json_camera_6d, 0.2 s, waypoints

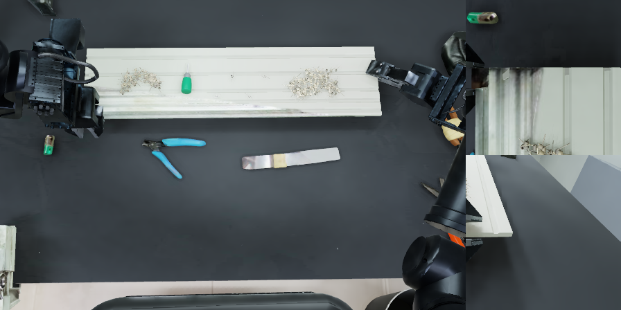R 274 -158 878, -63 -40 66, 64 21 74, 19. L -262 -48 842, -3 29 96, 100 -1 4, 22. Camera 863, 3 -29 -96
{"right": {"position": [0.274, -0.158, 0.878], "rotation": [0.436, -0.891, -0.128, 0.643, 0.210, 0.736], "gripper": 0.019}, "left": {"position": [-0.262, -0.048, 0.842], "rotation": [-0.022, -0.956, 0.291, 0.999, -0.012, 0.035], "gripper": 0.022}}

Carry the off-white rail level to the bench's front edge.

{"right": {"position": [0.271, -0.131, 0.872], "rotation": [0.440, -0.889, -0.124, 0.636, 0.211, 0.742], "gripper": 0.000}, "left": {"position": [-0.262, -0.021, 0.834], "rotation": [-0.023, -0.956, 0.293, 0.999, -0.015, 0.029], "gripper": 0.000}}
